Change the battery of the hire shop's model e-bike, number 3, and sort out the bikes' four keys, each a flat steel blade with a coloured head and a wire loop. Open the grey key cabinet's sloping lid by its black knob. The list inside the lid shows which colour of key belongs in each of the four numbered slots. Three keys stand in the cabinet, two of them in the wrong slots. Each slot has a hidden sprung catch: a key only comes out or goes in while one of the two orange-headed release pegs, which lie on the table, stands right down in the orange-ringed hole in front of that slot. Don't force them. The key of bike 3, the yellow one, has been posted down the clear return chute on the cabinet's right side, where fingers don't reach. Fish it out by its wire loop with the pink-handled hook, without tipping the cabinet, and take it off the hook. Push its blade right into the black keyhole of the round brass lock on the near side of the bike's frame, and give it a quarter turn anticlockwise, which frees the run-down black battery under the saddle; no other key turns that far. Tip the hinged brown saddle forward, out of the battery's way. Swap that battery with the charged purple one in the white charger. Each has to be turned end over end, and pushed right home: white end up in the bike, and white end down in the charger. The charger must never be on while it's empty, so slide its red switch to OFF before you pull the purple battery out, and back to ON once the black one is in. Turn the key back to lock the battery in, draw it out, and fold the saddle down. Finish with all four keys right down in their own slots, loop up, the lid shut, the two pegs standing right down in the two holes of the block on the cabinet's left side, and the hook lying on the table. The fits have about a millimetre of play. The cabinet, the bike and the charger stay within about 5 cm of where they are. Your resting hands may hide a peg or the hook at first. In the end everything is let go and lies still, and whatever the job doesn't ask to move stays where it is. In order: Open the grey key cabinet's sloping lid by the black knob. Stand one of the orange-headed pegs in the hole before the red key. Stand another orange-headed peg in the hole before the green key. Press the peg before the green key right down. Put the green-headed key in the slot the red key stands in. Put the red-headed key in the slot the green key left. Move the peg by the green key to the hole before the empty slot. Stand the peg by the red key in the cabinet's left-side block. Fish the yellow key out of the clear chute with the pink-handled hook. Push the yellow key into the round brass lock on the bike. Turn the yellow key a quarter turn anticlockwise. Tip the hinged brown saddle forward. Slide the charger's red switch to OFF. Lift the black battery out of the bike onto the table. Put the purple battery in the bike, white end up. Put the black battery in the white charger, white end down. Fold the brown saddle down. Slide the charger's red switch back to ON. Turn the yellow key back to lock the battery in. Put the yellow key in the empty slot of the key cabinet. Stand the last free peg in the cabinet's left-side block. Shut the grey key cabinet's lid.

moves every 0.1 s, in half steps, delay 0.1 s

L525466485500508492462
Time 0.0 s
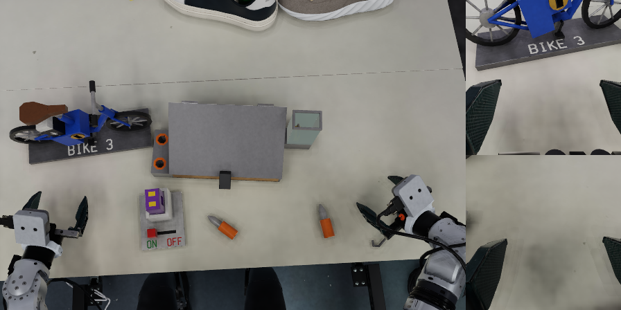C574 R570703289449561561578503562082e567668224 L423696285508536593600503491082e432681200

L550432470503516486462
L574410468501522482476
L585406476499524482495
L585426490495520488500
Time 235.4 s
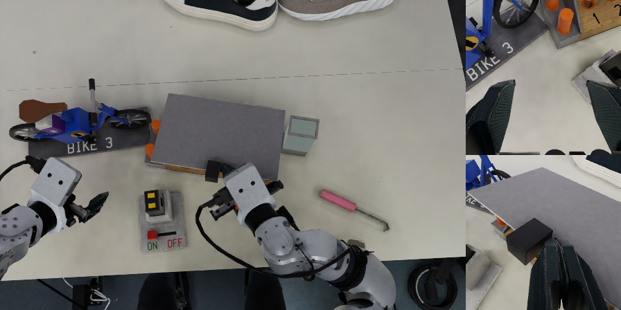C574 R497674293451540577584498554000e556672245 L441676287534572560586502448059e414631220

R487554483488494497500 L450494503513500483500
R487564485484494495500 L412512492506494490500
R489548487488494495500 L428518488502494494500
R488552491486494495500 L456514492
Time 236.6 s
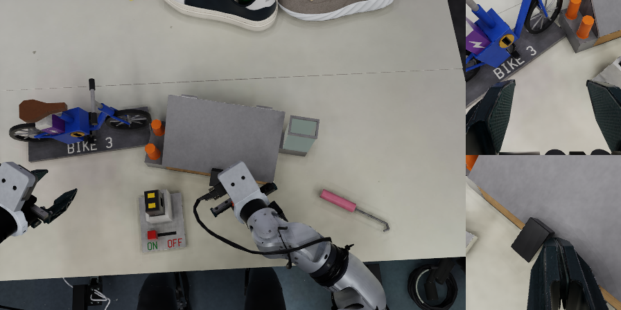C574 R498697295456557570583497555000e553676242 L430674287540564566586499449059e416624217

R512460457496490504500
R517448449498490504500
R540452466498488502540
R547460476496484502540
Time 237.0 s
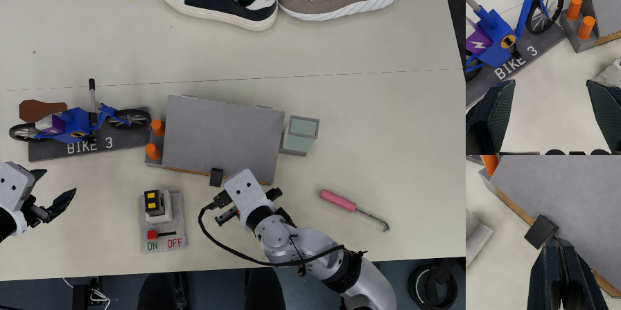C574 R499691290451556567580499560005e557673241 L430674287540564566586499449059e416624217

R555464489498486500540
R528476491498490502530
R524482493498492502517
R526486493496492500507 Le494510498
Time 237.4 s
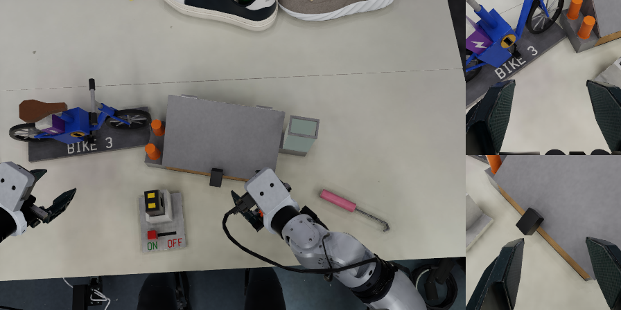C574 R506684288446556563575499566055e564666237 L430674287540564566586499449059e416624217

R534488496 Le494510498
R528488497498496500500 L498508496
R524494497 L496512494
R524494499
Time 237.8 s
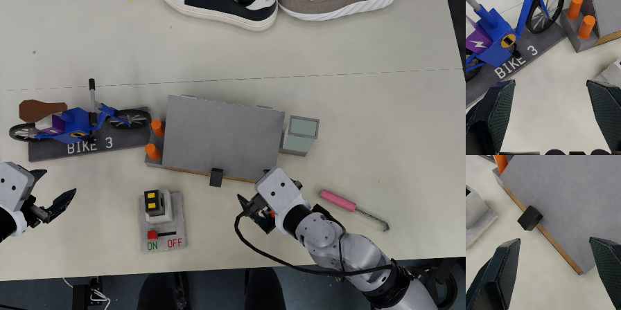C574 R510681287443556559572500570059e567662234 L430675286539564566586499449059e416625216

R522494501498500500500 L502494504
R524494501 L502496502
R524494501498500498500
R520498501
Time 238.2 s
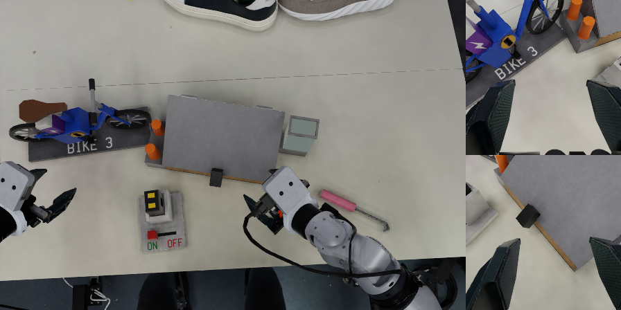C574 R512680287441556558570501571059e568660233 L430674287540564566586499449059e416625216

R514502503
R510506501
R510506501
R510506501
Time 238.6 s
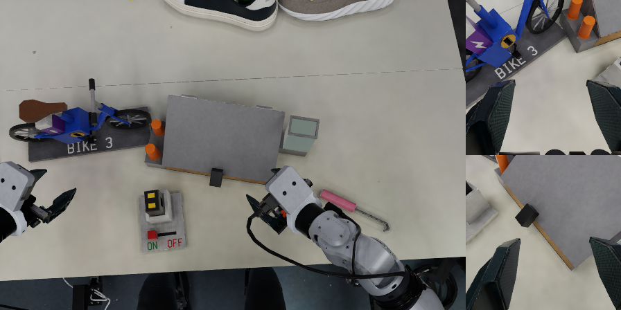C574 R513679287441556558570500572059e569659232 L430674287540564566586499449059e416625216

R510506501
R508504500
R504502500
hold
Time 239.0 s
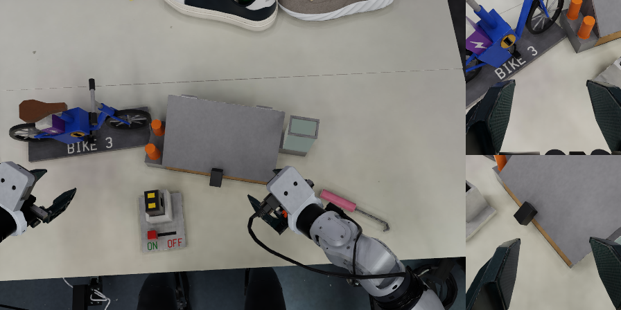C574 R514679287441557558570500571059e569659232 L430674287540564566586499449059e416625216

hold
hold
hold
hold
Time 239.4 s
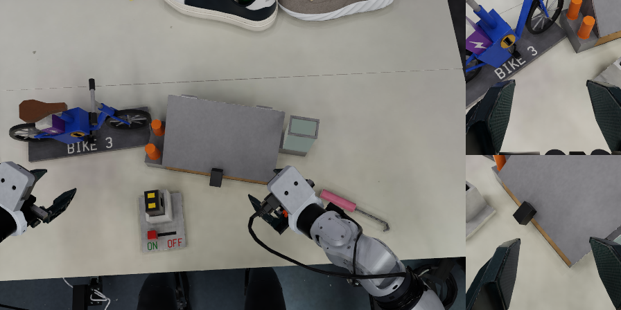C574 R514679287442557558570500571059e569659232 L430674287540564566586499449059e416625216

hold
hold
hold
hold
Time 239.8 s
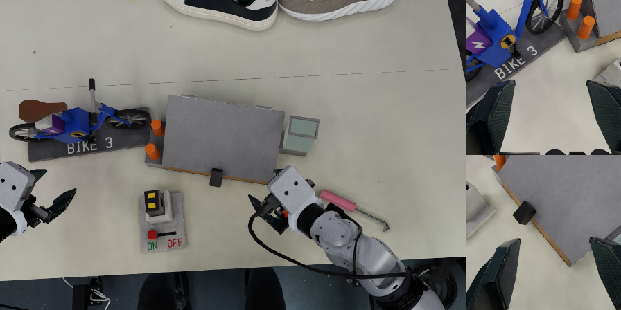C574 R514679287442557558570500571059e569659232 L430674287540564566586499449059e416625216

hold
hold
hold
hold
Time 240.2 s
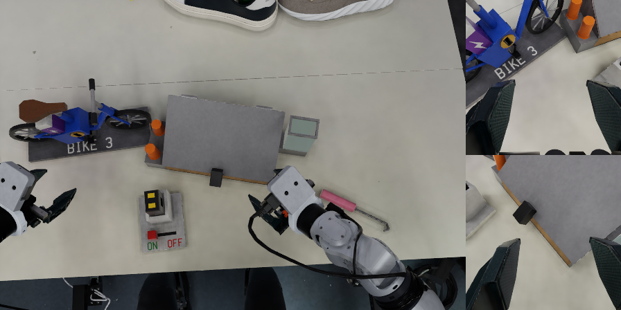C574 R514679287442557558570500571059e569659232 L430674287540564566586499449059e416625216

done
